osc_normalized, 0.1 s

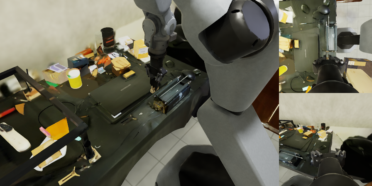R 304 -324 163, 80 22 -56, 25 -97 -1, 90. L 270 93 122, 0 0 -100, -100 0 0, 13. Camera -128 607 703, 50 -53 -68, -73 -69 0

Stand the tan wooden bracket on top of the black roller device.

[0.000, 0.000, 0.000, 0.000, 0.000, 0.000, -1.00, -0.040, -0.065, -0.016, 0.007, -0.001, -0.003, 1.00]
